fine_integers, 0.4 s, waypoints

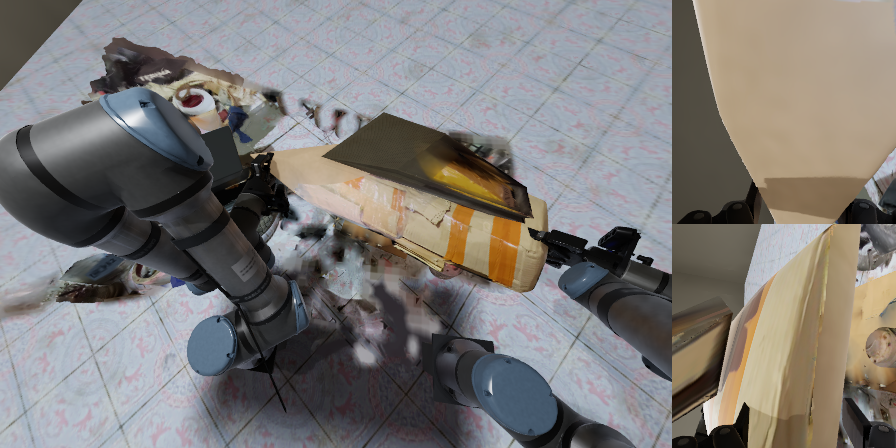R 331 -394 426, 52 79 -32, -4 -35 -94, 69. L 507 300 425, 97 -2 -26, -26 2 -97, 55. Camera 84 5 1017, 37 11 -92, 12 -99 -7
33141,-39359,42599,-18855,4032,-4979,6868,50733,29953,42484,-13772,14218,-10793,5503

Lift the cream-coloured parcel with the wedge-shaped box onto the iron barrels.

30850,-49564,31373,-18655,4768,-5837,2753,54648,17901,31119,-13162,14806,-11539,1708
